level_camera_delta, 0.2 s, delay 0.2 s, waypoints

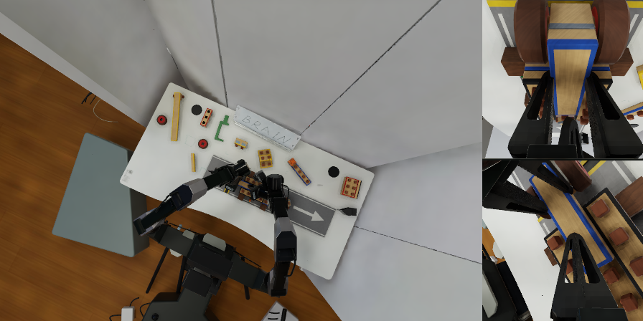R 45 1326 14, -63 72 28, 76 49 44, 0. L -12 1348 37, 25 96 -11, 41 0 91, 31. Camera 1430, 0 99 11, 100 0 0

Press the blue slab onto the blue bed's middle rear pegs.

R500507499499500500500 L498501501499500501469
